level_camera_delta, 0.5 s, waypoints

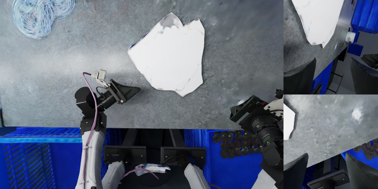R 312 556 -157, 16 93 32, 89 0 -46, 66. L -73 647 -93, 74 38 55, 29 -92 25, 60. Camera 761, -7 98 -17, 100 7 0

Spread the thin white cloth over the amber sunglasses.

done
